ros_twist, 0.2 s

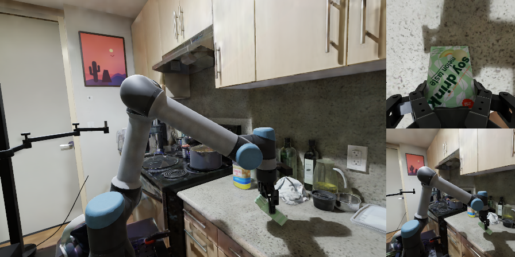R 564 -144 81, 3 -2 -100, -39 -92 0, 62. Camera 21 -655 476, 42 90 -11, 90 -43 -6

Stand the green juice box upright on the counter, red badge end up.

twist: {linear: {x: 0.024, y: -0.006, z: 0.007}, angular: {x: 0.13, y: 0.31, z: 0.00}}
gripper: {position: 0.062}
